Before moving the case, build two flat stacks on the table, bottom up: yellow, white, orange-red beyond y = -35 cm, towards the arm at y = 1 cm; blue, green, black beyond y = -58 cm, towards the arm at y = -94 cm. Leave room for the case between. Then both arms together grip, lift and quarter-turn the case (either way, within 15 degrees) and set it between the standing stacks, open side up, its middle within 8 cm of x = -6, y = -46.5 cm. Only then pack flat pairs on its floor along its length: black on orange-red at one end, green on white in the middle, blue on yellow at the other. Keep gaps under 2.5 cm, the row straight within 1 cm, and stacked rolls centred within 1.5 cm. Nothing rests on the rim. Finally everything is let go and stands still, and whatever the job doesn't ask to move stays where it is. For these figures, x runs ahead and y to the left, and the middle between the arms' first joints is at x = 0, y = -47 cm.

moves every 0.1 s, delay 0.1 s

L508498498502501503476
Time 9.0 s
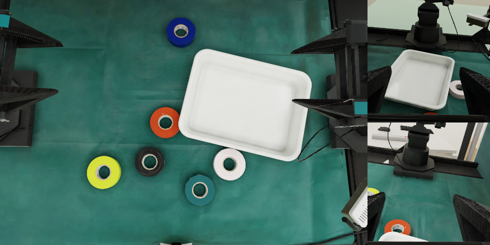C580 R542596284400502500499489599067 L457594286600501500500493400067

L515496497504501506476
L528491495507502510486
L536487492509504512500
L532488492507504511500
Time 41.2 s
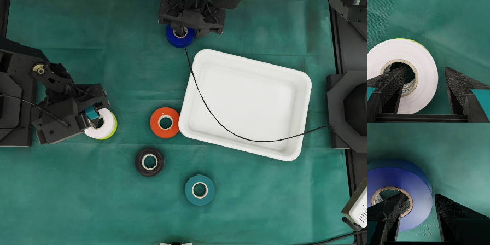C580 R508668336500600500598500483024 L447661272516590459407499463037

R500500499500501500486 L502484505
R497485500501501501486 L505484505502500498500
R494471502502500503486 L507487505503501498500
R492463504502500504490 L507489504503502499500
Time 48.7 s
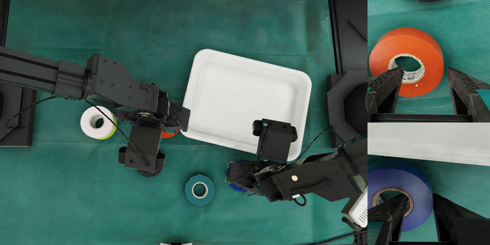C580 R545668244500600500598500482024 L487665278503600500401503517043

R500503499 L495510502
R500503499 L495509502
R501503499499500500514 L496507502500499502467
R501503499499500500514 L498504501500500501467
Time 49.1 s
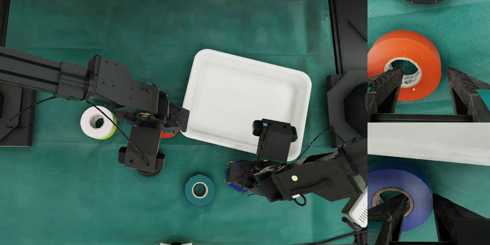C580 R545669244500600500598500482026 L486667278501600500401501517030

R501503500500500500510 L499503501500500501480
L499502501500500501487
L499501501500500500487
L500501501500500500487
R498494499499500501500 L496499504
R495486497498499502500 L492496507
R495479497 L491493508
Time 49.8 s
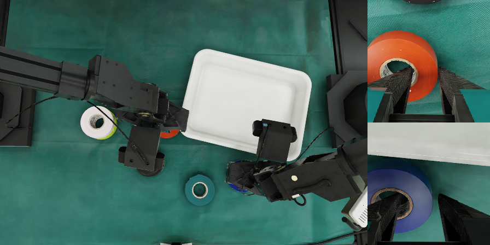C580 R545669244500600500598500482036 L486667279501600499402501518024

R495472497498500503500 L491491509
R487466495498500503506 L499475505501499498490
R480463495499500503506 L507459501500500495490
R472469494 L501450499500500494490
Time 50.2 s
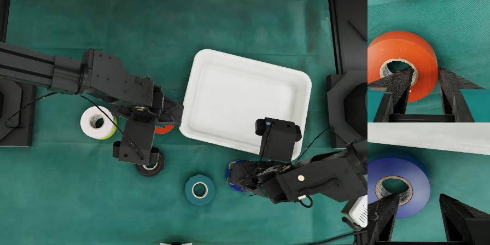C580 R543661243501600500598499482042 L483664281498600500401499517024

R466476495 L492450497500500495490
R465483496499500502500 L485454496500500496490
R464490496 L473469495
R463493496500500500500 L466481494500500499490
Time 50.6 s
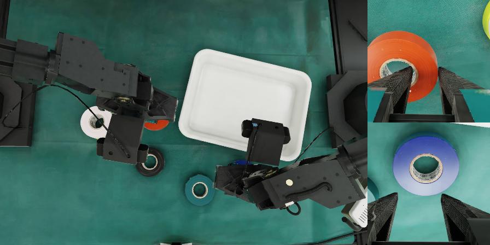C580 R533657242500600500598500482042 L477651281501600500401501516024

R461494496 L461488493
R469494496 L471491493
R469493496 L471494493500501499490
R467494495 L467497493
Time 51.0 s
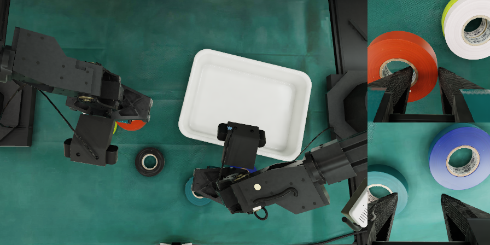C580 R524658241502600500598498482042 L465650280500600500401500516024

R465494496 L465497493500500499490
R467495497 L468498493
R470494496 L472500494
R474494496 L477500494
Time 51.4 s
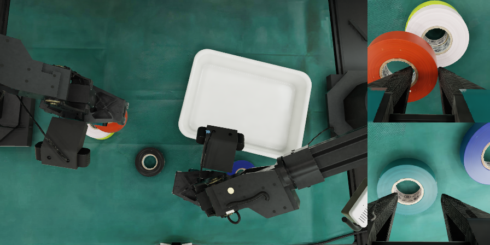C580 R514659240502600500598498482042 L453651279499600500401499516024

R479493497 L485499495
R483494498 L489502496
R485495499 L491503496
R487496498 L492504496
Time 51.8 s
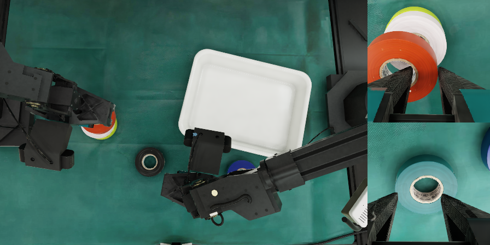C580 R510661239502600500598498482042 L448652279499600500401499516024

R488495498 L494503496
R488494499 L496502496
R489494499 L498503496
R490495499 L499505496
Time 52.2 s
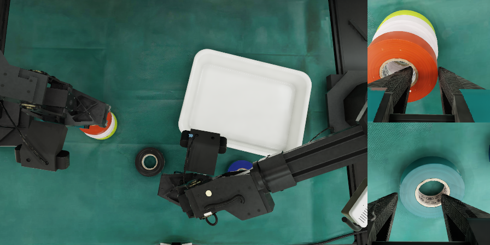C580 R509663239503600501598497482042 L446654278500600500401500516024

R491494500 L500505497
R492492499 L500503497
R492490499 L501502497
R493491499 L500502497
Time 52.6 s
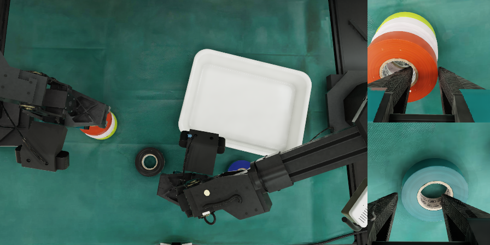C580 R509664239502600501598498482042 L446655278501600499401501516024

R493490499 L499501497
R493490499 L500500497
R493490499 L499501497
R495492500 L500501498
R497493500
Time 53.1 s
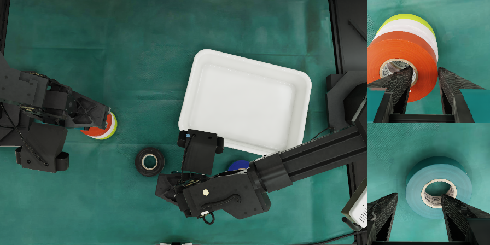C580 R507664239501600500598499482042 L446655278500600500401500516024

R499494499
R499495499
R499495499
R499497500
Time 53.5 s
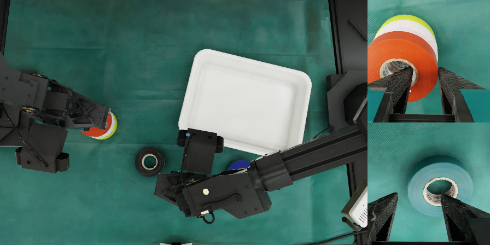C580 R507663239500600499598499482042 L446655278500600500401500516024

hold
hold
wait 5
R499511500 L500504499
R499523499501501499500 L499509498501501501490
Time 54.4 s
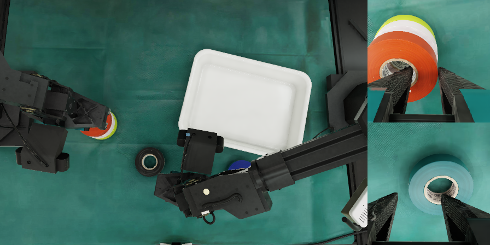C580 R507662239499600499598500482042 L446655278500600500401500516024

R500522501 L499507499
R503520501502500497500 L498505500
R503513501 L497502501500500500515
R504512501 L497501500500500500515
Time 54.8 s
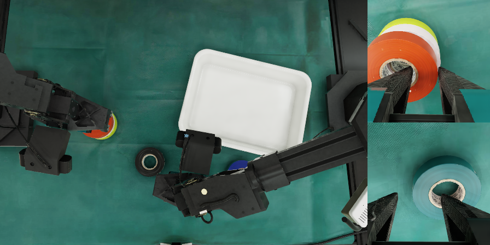C580 R506665238499600499598501482042 L446657277500600500401500517026

R503511500 L497501501500499500511
R503512501 L497501500
R503509500
R502505500
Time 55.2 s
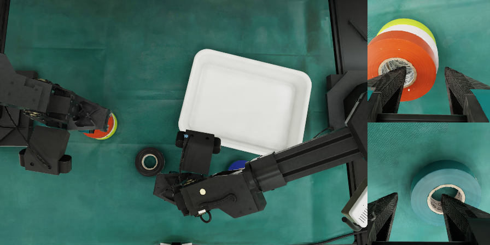C580 R506667239501600500598499482042 L446657277500600500401500517037

R501502500500500500467 L501495500
R500501500500500500467 L503490500500500498500
R500500500500500500480 L503486500
R501501501500500500489 L504483500
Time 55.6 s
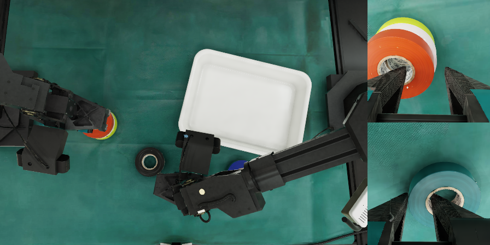C580 R506667239501600500598500482022 L445655277501600501401500517037

R497486498499500502489 L504480499
R494472497498500503489 L504478501
R492464496498500505490 L503480501
R503458500498500504490 L500480506499501499506
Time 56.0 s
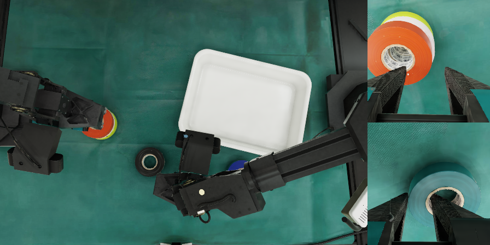C580 R506664239500600500598500482022 L445649278501600501401501517037

R516458504499500503490 L495479512500501500506
R520466505 L496482513
R529481508500500500490 L491488518
R536493510500500498490 L488492522500501499500
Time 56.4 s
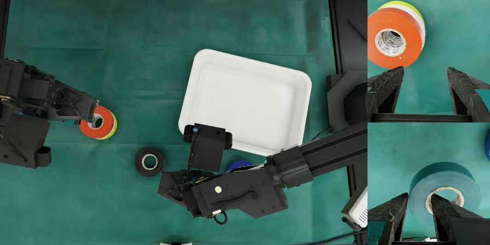C580 R511654241499600499598501481021 L442644281501600501402500518042

R535498509 L485496523
R533499508 L483500523
R532500508500499500490 L483502522500501502500
R528500506 L486502519
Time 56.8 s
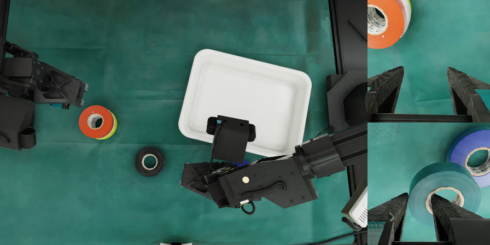C580 R523655244500600500598500481021 L437643289502600501402501520042

R523501504 L487504516
R520501504 L490505513
R518501504 L491506512
R513500503 L493505509
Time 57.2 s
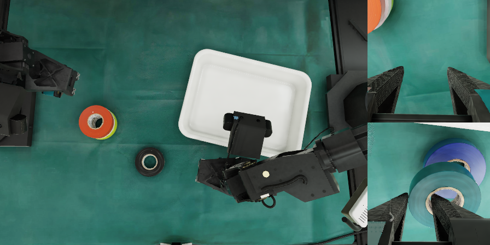C580 R529656246501600500598499482021 L433644294501600501402500520042

R510502501 L495506506
R508504500 L497508504
R507506500 L498509503
R506505500 L498509503
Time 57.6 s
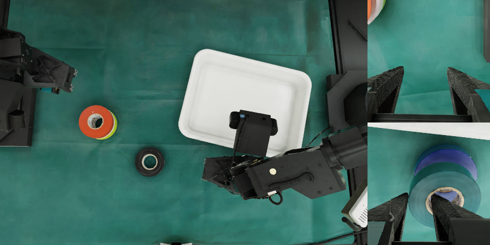C580 R531658246500600500598500482021 L432645295501600501402501520042

R506505500 L498509503
R505505500 L498509502
R504504500 L498507502
R504503500 L499505501
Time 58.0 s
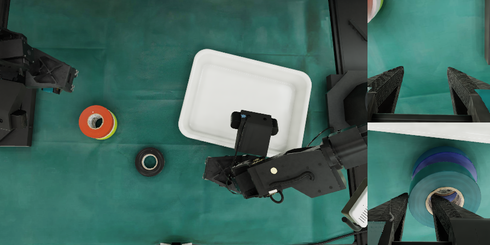C580 R531659246499600499598501482021 L432647295501600501402501520042

R505503500 L499504501
R504503501 L499504501
R505503500 L499503501
R503502500 L498503501
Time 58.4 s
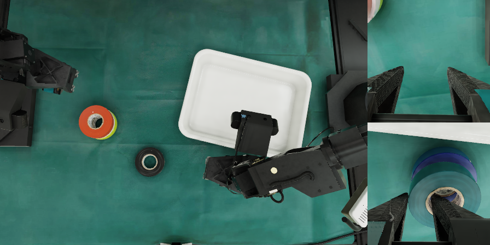C580 R532659247500600500598500482021 L432648296501600501402501520042

R502502499 L499502501
R501501500
hold
hold
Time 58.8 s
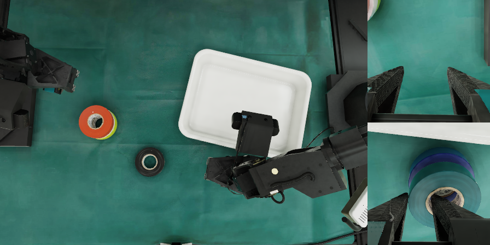C580 R532660246500600500598500482021 L431648296500600501402500520042

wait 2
R501508501
R502516501501501499490
R502514501
R501508500
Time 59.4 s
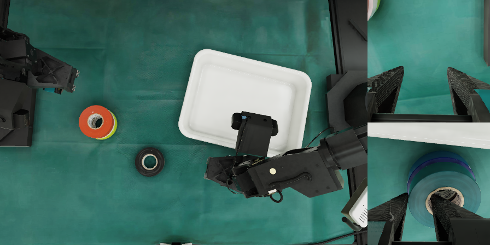C580 R533663247500600500598500481021 L431648296500600501402500520042

R501503499
R501503500
R501503500
R501503500
R501503500500500500515
R501503500500500500515
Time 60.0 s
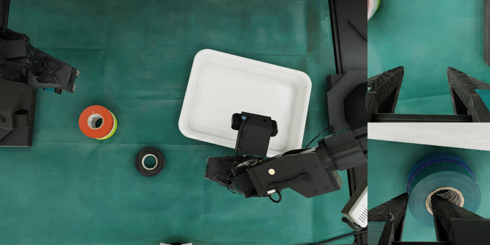C580 R533663247500600500598500481024 L431648296500600501402500520042

R501502500500500500510
hold
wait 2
R496487498499500502500
R493476497498500503500
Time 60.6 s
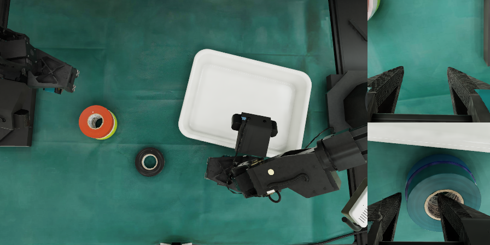C580 R533664247501600501598499481035 L431648296500600501402500520042

R485466498498500504500
R477461499498500504500
R466470503499500503507
R457479507499501502507
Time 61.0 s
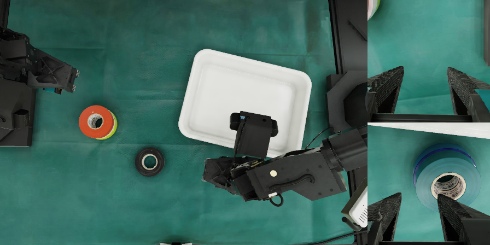C580 R528655246499600500598501482037 L431648296500600501402500520042

R453488509
R453494510
R454496509
R454497509500500501500
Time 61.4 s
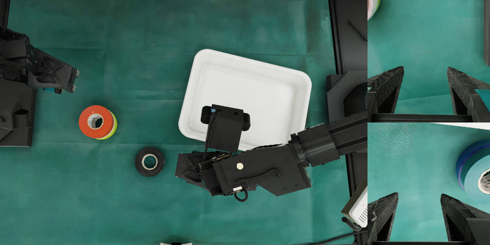C580 R514654249500600500598500482041 L431648296500600501402500520042

R454497509
R453497509500500500500
R454496510
R453495511
